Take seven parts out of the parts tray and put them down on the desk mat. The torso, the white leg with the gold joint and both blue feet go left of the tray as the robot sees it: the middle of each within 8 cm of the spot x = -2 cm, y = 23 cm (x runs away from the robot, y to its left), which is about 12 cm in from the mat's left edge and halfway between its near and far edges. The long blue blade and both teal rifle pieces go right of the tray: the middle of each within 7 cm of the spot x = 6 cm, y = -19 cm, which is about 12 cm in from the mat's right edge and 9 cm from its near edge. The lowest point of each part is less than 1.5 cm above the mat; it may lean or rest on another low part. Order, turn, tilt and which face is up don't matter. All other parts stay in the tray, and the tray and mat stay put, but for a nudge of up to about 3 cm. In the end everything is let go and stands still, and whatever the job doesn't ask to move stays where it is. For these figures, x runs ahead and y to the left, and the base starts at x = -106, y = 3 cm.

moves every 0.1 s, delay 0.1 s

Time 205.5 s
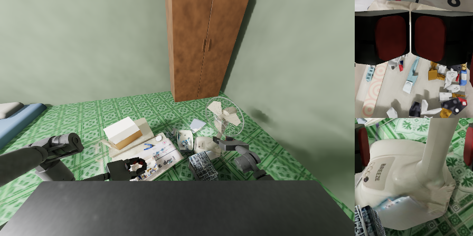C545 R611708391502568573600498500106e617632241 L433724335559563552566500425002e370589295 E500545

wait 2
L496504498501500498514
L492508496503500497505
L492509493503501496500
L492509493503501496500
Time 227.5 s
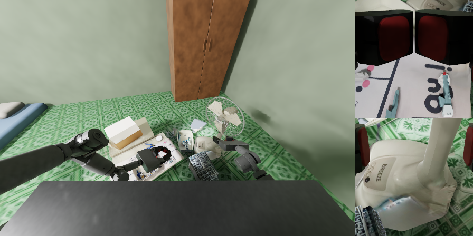C545 R611708391502568573600498500106e617632241 L484719363562553558568500426002e397594301 E500545

L510509504
L510509505
L507506504
L504509501
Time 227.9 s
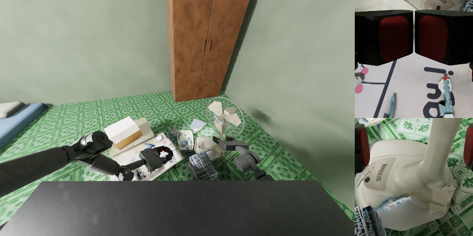C545 R611708391502568573600498500106e617632241 L488723365562554557568500427002e401597299 E500545

L502513500
L502514500
L502514500
L502514500
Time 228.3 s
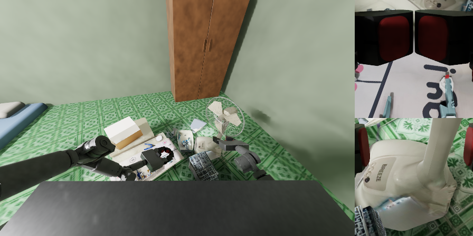C545 R611708391502568573600498500106e617632241 L489728366562554558568500427002e403602296 E500545

L501514499
L500514499
L501514498
L501514498
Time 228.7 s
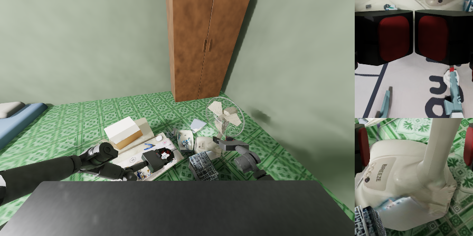C545 R611708391502568573600498500106e617632241 L489734366562553558568500427002e406608291 E500545

L501513498
L500511500
L500509499
L500507498
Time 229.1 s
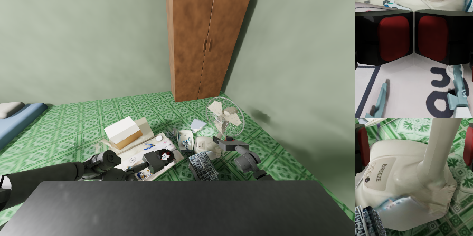C545 R611708391502568573600498500106e617632241 L489738366562553558568500427002e409613286 E500545

L500504499
L500503499
L500502500500500500514
L500500500500500500506
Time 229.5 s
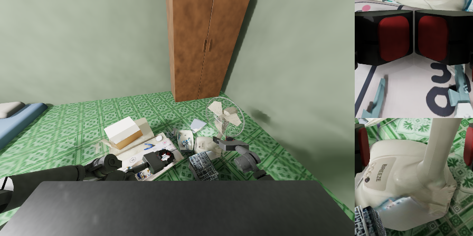C545 R611708391502568573600498500106e617632241 L489740366562553557568500427009e410615284 E500545

hold
L500499500500500500508
L500496500500500500519
L500493500500500500518
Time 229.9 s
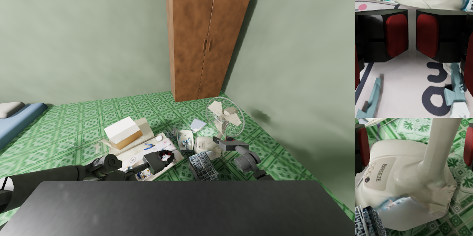C545 R611708391502568573600498500106e617632241 L490740365562554557567500426014e410615284 E500545

L501489500500500500506
L499486502500500500507e486488513
L499486502500500500540e485488512
L499485502501500500540
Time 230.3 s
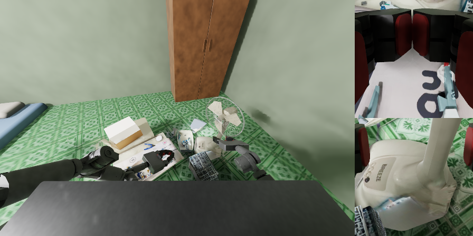C545 R611708391502568573600498500106e617632241 L490735365563554557568499426034e406610289 E500545

L499485501500500500513
L498491502500499500530
L499491503500499500538
L499488501500500500540
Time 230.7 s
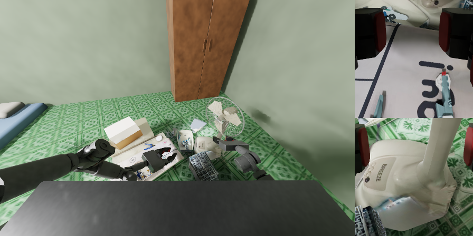C545 R611708391502568573600498500106e617632241 L491730365562554557568500426083e403605293 E500545

L499486501500500500510
L499490502
L500489502500500500505
L500487500
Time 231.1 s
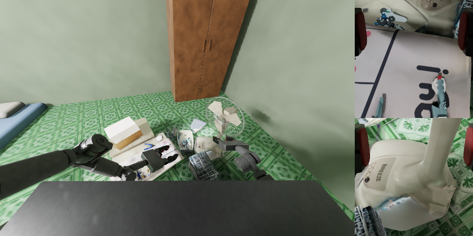C545 R611708391502568573600498500106e617632241 L490726364563554556567499426106e400601297 E500545

L499485501
L499489502
L499496502
hold
